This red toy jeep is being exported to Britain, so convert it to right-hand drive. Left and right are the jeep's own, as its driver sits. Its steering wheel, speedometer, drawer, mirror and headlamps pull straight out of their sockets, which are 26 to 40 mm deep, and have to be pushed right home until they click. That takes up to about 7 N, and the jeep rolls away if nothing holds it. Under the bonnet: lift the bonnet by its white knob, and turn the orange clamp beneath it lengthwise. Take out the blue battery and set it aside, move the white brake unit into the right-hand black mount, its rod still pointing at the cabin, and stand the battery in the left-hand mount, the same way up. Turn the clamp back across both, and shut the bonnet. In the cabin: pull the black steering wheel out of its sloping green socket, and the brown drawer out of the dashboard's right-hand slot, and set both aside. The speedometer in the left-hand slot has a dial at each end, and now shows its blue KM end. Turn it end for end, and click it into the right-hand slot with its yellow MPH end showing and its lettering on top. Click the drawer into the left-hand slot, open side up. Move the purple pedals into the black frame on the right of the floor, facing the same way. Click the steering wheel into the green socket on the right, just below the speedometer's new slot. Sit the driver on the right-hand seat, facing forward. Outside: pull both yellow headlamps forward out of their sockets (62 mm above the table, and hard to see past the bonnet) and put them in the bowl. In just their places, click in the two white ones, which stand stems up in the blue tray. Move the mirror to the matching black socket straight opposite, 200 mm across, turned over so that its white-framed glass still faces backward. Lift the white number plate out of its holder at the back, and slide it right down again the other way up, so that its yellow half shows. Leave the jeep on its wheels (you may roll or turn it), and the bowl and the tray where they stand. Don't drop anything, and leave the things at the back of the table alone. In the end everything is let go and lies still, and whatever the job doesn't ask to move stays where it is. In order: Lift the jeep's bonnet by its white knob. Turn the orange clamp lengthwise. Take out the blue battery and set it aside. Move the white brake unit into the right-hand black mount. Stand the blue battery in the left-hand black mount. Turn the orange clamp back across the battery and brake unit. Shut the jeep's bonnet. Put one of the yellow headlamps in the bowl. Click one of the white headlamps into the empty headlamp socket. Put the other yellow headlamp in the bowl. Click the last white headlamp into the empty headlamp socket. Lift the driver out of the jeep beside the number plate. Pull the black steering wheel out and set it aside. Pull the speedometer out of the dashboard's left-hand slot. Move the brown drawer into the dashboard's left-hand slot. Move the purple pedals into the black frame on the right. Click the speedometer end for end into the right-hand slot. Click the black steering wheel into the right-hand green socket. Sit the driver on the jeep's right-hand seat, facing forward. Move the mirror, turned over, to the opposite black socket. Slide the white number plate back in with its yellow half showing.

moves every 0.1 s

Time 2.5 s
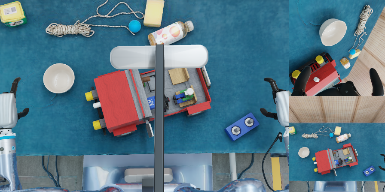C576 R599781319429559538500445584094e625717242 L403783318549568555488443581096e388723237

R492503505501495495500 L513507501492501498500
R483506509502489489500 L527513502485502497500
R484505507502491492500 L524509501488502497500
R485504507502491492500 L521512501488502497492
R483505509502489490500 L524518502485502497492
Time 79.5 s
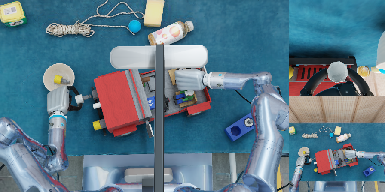C576 R541818348516596522404520481006e587724293 L442820325573564523470500595030e411731280

R501502498
R501502498
R501502499
R500502499
R500502499
R501502499
R501502499
R501502499
R501502499
R501502499
R501502499 L502500500501500500490
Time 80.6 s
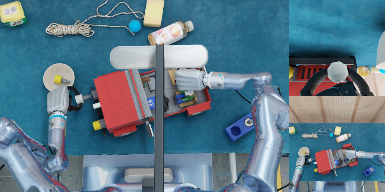C576 R541818348515596522404520481006e587724293 L442820325573564523470500595030e411731280

R501502499 L504501501502500499490
R501502499 L505501501
R501502499 L505500501
R501502499 L506499501
R501502499 L506500501
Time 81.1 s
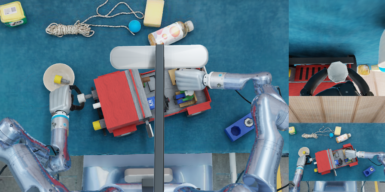C576 R541818348515596522404520481006e587724293 L444820326574563524470499595030e412733280

R501502499 L507500501
R501502499 L508500502
R501502499 L508500502
R501502499 L507500501
R501502499 L507500501
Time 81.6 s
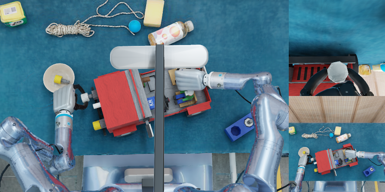C576 R541818348515596522404520481006e587724293 L447821326574563524470499595030e414734281

R501502499 L507499502
R501502499 L507499502
R501502499 L507499502
R501502499 L507499502
R501502499 L508499501
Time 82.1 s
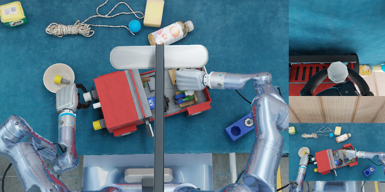C576 R541818348515596522404520481006e587724293 L450821327573564524470499595030e416735282

R500502498 L511499501
R500502498 L509499501
R501502499 L508499501
R501502499 L511499502
R500502499 L512498501
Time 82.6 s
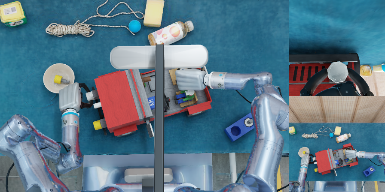C576 R542818348516596522404520482006e587724293 L452821328572564525469499595030e417736283

R499502498 L513495499500502498490
R498502498 L515493497500503497490
R498502498 L517493498500503497490
R498502498 L519495501501503497490
R497502497 L521497503501503497490
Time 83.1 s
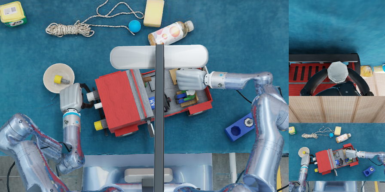C576 R542818348516596522404520482006e587724293 L453820327572566524469499595030e418735284

R497502497 L500500500500500500490
R495502497 L500500500
R495502497
R497502497 L503500500
R497502497 L504499500
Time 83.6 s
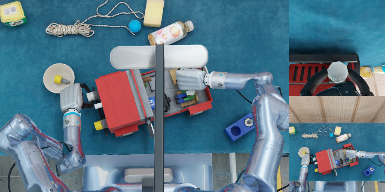C576 R542818348516596522404520482006e587724293 L453821327571566524469499595030e418736284

R497502497 L504499500
R497502497 L504499500
R497502497 L504499500500501499518
R497502497 L504499500500501499518
R497502497 L504499500500501499515
R498502498 L502500500500500500505
R499502498
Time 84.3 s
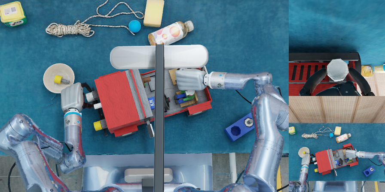C576 R542818348516596522404520482006e587724293 L454820328572565524469499595036e418735284

R499502498
R499502498
R499502498 L494484496501501500500
R499502498 L489469492502502499500
R500502498 L489470482504502497507
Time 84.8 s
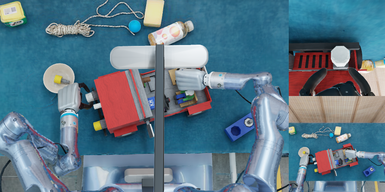C576 R542818348516596522404520482006e587724293 L453815326573564523471498596036e416732284

R500502498 L495480472504501495507
R500502498 L500488470502501495505
R500502498 L506495469500499494509
R500502498 L509500468499498493509
R500502498 L510503470498498493507
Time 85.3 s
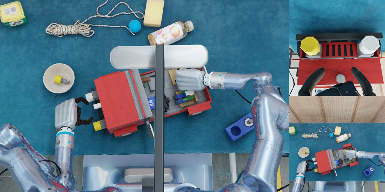C576 R542818348516596522404520482006e587724293 L454809310579556526470499595045e411738277

R500502498 L506502481499498495500e492514482
R500502498 L506505486500499496505e492513481
R500502498 L506507488501500496505
R500502498 L506508489501501497500
R500502498 L505507491501501497500
